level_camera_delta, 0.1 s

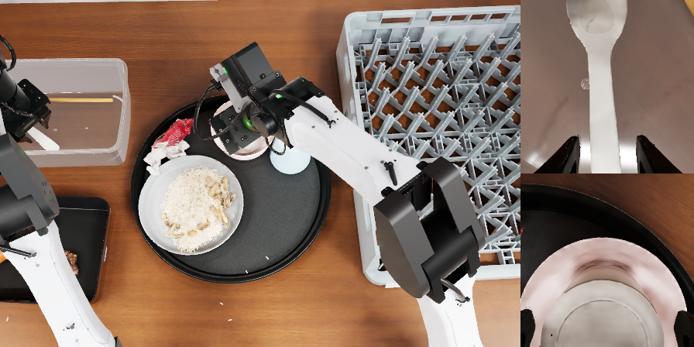R -29 809 418, -28 88 39, 81 0 59, 87. L -419 859 419, 0 100 -1, 65 1 76, 35. Camera 888, 0 93 36, 100 0 0

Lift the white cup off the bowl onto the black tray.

R500501500500500500492 L500500500500500500501
